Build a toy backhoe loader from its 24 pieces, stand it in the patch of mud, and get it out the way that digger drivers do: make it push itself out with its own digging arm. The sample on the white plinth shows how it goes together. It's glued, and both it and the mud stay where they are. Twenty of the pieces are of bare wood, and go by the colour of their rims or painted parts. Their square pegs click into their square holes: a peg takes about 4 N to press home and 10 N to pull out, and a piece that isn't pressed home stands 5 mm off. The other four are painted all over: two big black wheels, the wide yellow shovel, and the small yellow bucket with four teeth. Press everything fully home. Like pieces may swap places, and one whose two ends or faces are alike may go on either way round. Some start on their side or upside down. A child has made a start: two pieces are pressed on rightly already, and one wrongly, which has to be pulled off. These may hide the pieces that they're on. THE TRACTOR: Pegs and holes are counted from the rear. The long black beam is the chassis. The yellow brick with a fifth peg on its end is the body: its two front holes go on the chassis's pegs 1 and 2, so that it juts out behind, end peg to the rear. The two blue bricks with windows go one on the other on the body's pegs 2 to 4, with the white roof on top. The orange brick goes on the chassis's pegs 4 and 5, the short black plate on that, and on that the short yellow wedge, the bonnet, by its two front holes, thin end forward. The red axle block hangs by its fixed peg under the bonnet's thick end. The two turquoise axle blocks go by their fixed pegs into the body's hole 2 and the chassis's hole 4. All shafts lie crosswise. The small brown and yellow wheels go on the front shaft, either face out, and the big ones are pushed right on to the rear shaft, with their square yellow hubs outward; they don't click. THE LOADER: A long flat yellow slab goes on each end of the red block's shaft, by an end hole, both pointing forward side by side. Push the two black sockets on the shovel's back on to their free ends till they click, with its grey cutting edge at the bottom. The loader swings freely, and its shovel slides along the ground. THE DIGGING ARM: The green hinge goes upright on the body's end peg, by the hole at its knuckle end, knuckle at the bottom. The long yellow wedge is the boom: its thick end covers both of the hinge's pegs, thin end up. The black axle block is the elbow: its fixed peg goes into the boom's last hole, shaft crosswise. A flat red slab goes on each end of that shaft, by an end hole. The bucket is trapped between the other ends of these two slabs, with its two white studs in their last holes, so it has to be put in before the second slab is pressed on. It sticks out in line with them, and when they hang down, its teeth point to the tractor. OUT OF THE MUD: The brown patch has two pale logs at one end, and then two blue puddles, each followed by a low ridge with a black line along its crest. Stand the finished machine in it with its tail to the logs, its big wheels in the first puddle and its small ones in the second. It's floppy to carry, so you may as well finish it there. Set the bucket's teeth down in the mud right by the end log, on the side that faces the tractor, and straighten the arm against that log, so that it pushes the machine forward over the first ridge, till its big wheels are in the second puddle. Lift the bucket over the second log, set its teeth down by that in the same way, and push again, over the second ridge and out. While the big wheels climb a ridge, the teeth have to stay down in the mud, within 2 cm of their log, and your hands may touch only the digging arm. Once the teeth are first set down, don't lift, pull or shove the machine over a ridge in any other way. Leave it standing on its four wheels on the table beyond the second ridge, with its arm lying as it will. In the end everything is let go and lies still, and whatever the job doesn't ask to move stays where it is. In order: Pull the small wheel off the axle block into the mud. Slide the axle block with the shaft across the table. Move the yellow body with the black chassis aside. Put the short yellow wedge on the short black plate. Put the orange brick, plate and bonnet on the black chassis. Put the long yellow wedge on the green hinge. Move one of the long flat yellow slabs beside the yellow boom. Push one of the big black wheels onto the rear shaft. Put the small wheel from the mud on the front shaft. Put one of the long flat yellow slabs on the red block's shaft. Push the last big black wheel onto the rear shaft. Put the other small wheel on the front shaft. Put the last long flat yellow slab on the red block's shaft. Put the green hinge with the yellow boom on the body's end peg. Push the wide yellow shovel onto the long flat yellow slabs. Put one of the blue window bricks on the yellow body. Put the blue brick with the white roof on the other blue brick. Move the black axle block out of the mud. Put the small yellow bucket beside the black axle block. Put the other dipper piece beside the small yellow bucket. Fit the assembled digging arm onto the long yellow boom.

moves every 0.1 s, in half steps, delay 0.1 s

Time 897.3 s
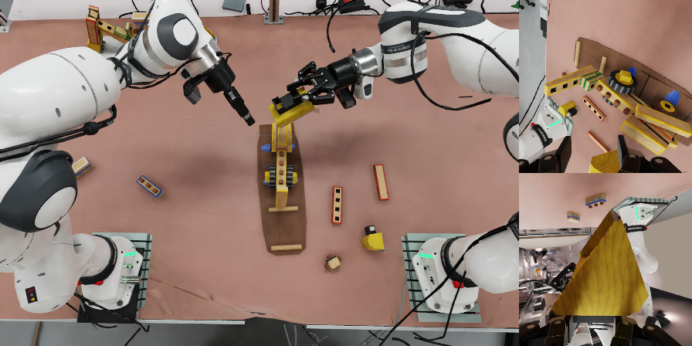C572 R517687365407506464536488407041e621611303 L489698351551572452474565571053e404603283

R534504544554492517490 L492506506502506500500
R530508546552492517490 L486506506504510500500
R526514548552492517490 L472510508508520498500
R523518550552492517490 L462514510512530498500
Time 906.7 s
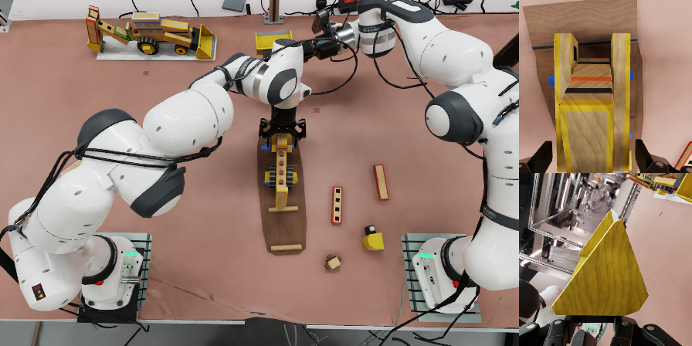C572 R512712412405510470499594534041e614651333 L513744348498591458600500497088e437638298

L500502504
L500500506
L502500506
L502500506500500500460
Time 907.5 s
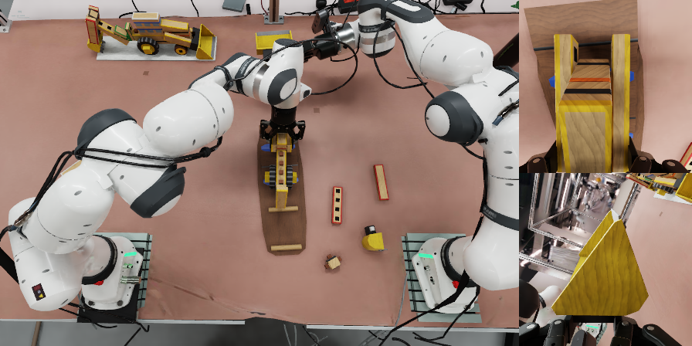C572 R512712412405510470499594534041e614651333 L513744349498591458600501496068e437638298

L502500504500500500460
L502500504500500500460
L502500504
L502500504
L502500504
L502500504
L502500504
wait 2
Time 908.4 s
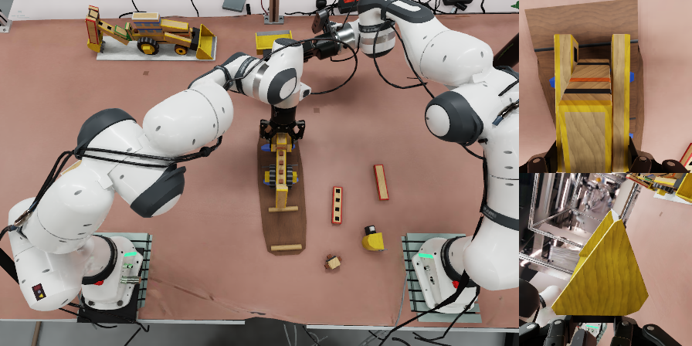C572 R512712412405510470499594534041e614651333 L513744349498591458600501497068e437638298

hold
hold
hold
hold
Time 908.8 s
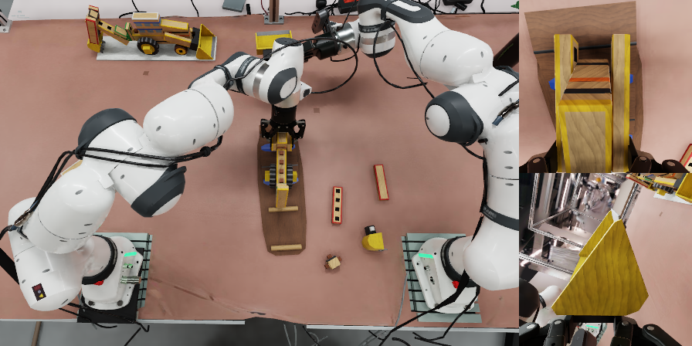C572 R512712412405510470499594534041e614651333 L513744350498591459600501496068e437638298

hold
L500500498502500500490
L500500498508500500490
L500500498518500498490
L500500500526500498490
L496500498536498498490
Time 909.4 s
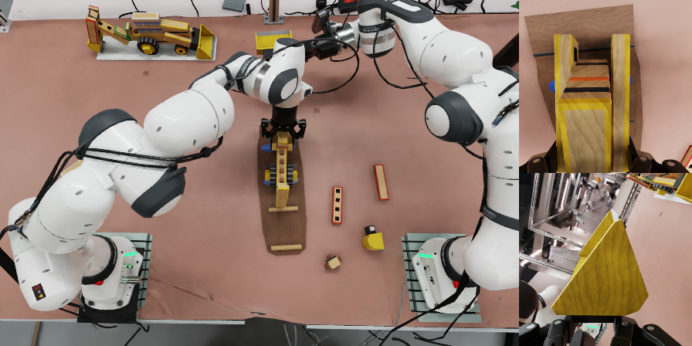C572 R512713412405510470499594534041e614651333 L513744350498592460600501496068e437638298

L492500492540496498490
L490500490542496498490
L486500488542494496490
L484500486542494496490
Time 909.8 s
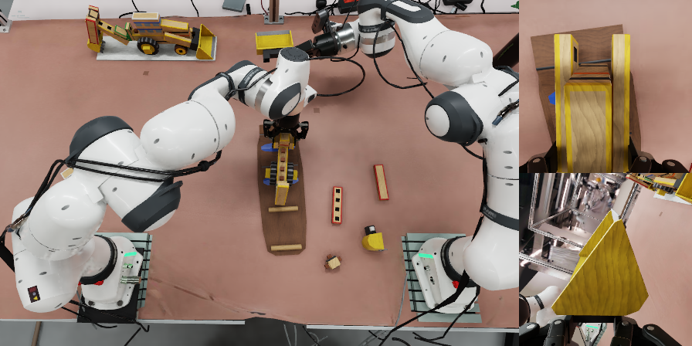C572 R512713412405510470499594534041e614651333 L515745352497598479600501493068e437632290

L482500486540492496490
L482500486540492494490
L482498488540492494490
L482498488540494494490
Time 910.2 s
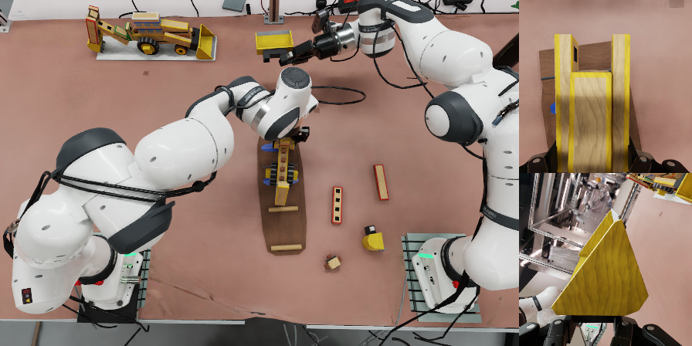C572 R512713412405510470499594534041e614651333 L515745353498600500600502493068e436626280

L482498488540494494490
L482496488540494494490
L480496488540494494490
L480496488534494492490
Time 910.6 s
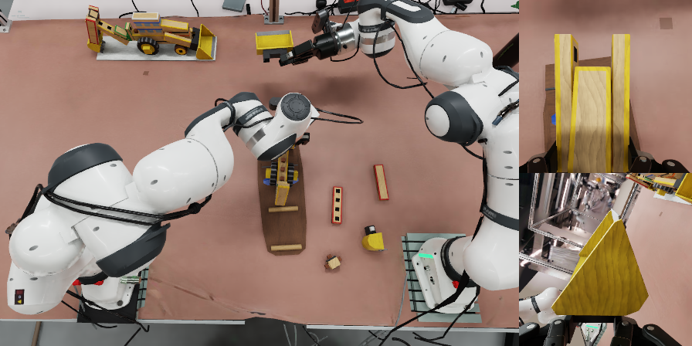C572 R512713412405510470499594534041e614651333 L515745353499598521600503493068e436623272

L480496488530494492490
L482496492524494492490
L482496494518494494490
L484496498512494494490
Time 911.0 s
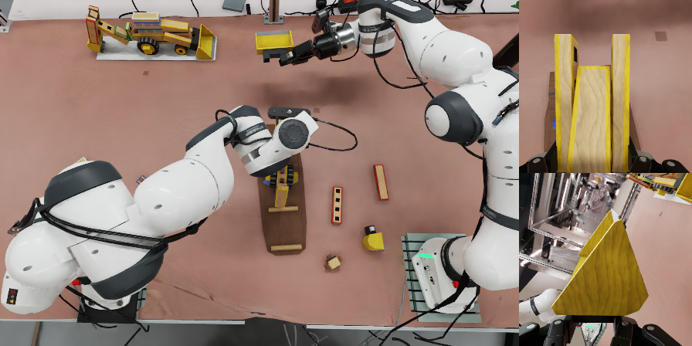C572 R512713412405510470499594534041e614651333 L515745352500594534600502494068e437623265

L486496502508494496490
L486496504506496496490
L486496506506496496490
L486496504506496496490
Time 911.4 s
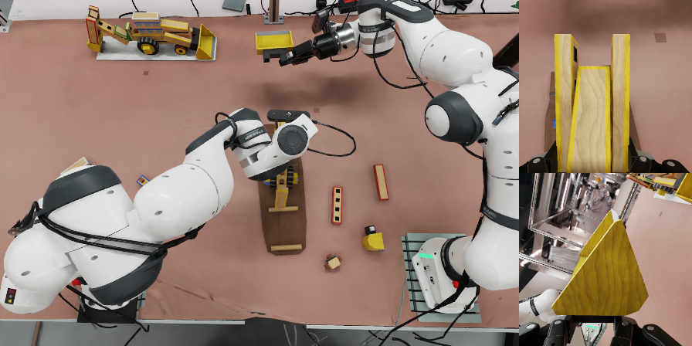C572 R512713412405510470499594534041e614651333 L515745351500593536600502494068e437622263

L488496502504496496490
L490496500
L494496500
L496496500
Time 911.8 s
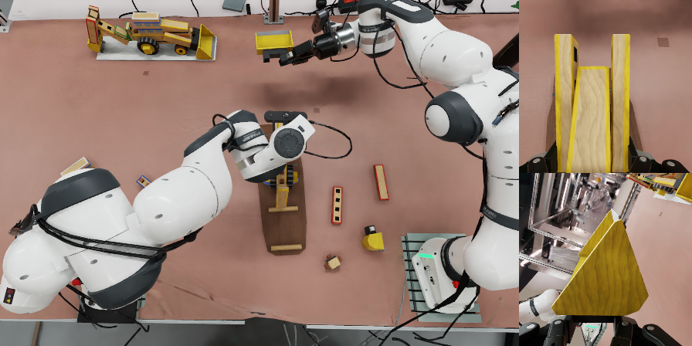C572 R512713412405510470499594534041e614651333 L513745352501592539600500496068e436622262

L498496500
L498496500
L498496498
L498496498
L498496498
L498496498
R502508490500502498490 L498496498
R506516478 L498496498
R512530456500506498490 L498498498
R517540436500508500490
